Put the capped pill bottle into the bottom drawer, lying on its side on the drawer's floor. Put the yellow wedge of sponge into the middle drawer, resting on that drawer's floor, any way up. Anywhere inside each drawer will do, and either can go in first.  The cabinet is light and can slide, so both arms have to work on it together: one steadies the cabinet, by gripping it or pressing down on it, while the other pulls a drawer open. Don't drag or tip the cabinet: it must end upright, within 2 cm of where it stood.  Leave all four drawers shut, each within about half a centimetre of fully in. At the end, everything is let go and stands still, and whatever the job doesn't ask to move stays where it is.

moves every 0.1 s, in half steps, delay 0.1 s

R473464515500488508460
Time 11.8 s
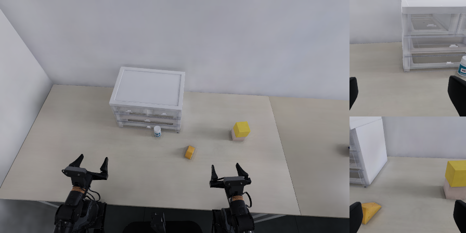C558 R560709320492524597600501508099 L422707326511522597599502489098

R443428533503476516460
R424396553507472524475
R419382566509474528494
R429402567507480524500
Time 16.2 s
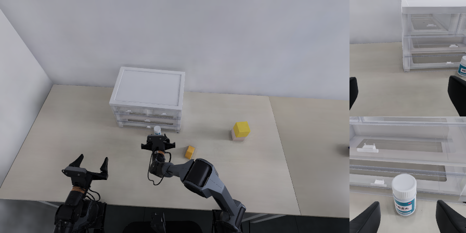C558 R486736367494543590600502506059 L422707326511522597599502489098

R492512496504502494500
R492508498
R494502500
R496498500
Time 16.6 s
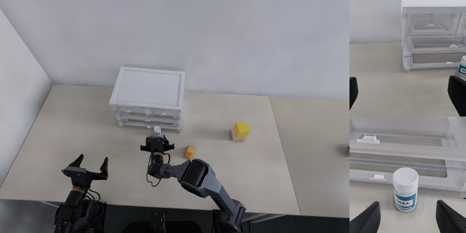C558 R485738367496543590600499505059 L422707326511522597599502489098

R496496502
R496496502
R496496500
hold
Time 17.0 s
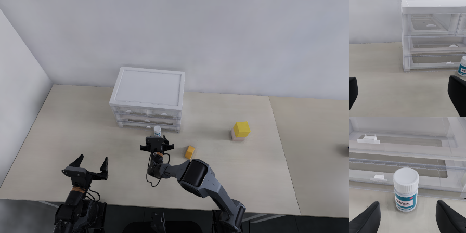C558 R485738367496542591600499504059 L422707326511522597599502489098

hold
hold
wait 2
R499520518
R497534532
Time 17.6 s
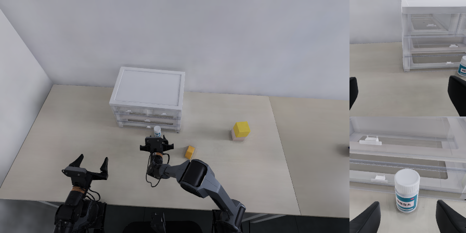C558 R485738367496542591600498505059 L422707326511522597599502489098

R496540538
R499528532
R497520530
R497514530
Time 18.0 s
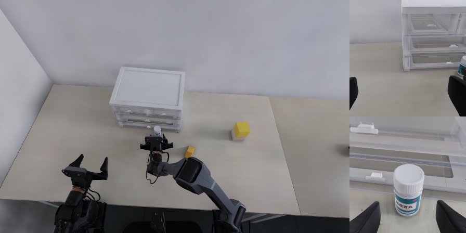C558 R484744372497541591600497504059 L422707326511522597599502489098

R497514530
R499512528
R499512524
R499510522
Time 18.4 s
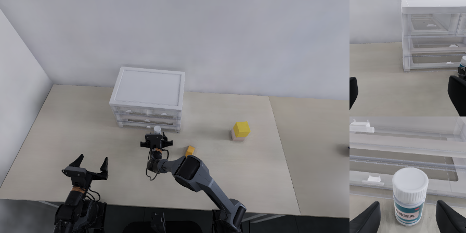C558 R484746376497541591600497504059 L422707326511522597599502489098

R499510520
R499508520
R499508518
R501506512
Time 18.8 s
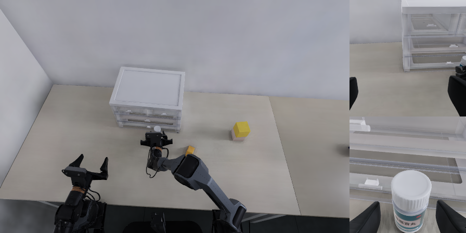C558 R483747378497541591600498504059 L422707326511522597599502489098

R500504508
R500502504
R500502504
R500502506
R500502506
